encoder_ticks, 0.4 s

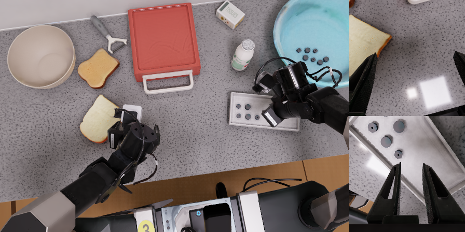R joints 15 98 -56 28 4 -18, 288 -238 98, 21 15 -97, 56 -83 -1, 24. L joints -48 92 -47 5 24 -23, 280 126 144, 62 -16 -77, -25 -97 0, 94. Camera 109 54 987, 22 -3 -98, -15 -99 0
2218,3160,1415,2361,2099,1845,24,1503,3097,1512,2102,2316,1783,94

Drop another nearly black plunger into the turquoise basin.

2255,3168,1463,2303,2090,1864,23,1503,3097,1512,2102,2316,1783,95
